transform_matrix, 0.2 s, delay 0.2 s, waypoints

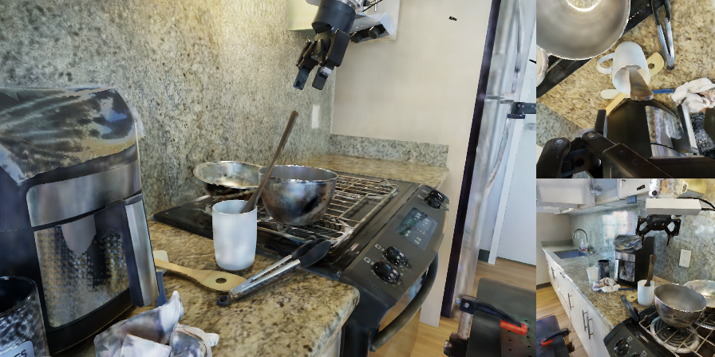R 536 -96 356, 23 30 -93, -77 63 2, 88. Camera 214 544 360, 52 -81 -25, -84 -54 1
matrix: -0.592 -0.772 0.229 0.536 -0.712 0.635 0.301 -0.096 -0.378 0.016 -0.926 0.356; gripper: 0.088

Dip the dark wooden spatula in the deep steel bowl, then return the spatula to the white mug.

matrix: -0.597 -0.769 0.230 0.556 -0.708 0.639 0.301 -0.079 -0.379 0.017 -0.925 0.294; gripper: 0.050
